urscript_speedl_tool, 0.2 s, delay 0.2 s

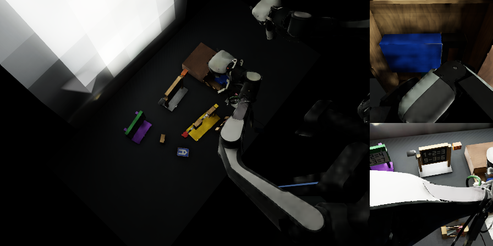R 317 820 632, -19 98 -7, -37 0 93, 49, tips -47 -109 67, -48 -35 73, -30 -74 2, -42 -74 -12, -52 -71 -29. L 180 975 546, 30 87 39, -79 -1 62, 27, tips 11 -95 77, 11 -42 79, 18 -73 14, 36 -72 6, 55 -70 -2. Camera 1011, 0 96 29, 100 0 0

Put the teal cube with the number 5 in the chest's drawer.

speedl(in_tool([0.000, 0.000, 0.000, 0.00, 0.00, 0.00]), a=5) # right
rq_move(105) # right
set_thumb([0.000, 0.000, 0.000]) # right
set_index([0.000, 0.000, 0.000]) # right
set_middle([0.000, 0.000, 0.000]) # right
set_ring([0.000, 0.000, 0.000]) # right
set_little([0.000, 0.000, 0.000]) # right
speedl(in_tool([0.000, 0.000, 0.000, 0.00, 0.00, 0.00]), a=5) # left
rq_move(178) # left
set_thumb([0.000, 0.000, 0.000]) # left
set_index([0.000, 0.000, 0.000]) # left
set_middle([0.000, 0.000, 0.000]) # left
set_ring([0.000, 0.000, 0.000]) # left
set_little([0.000, 0.000, 0.000]) # left
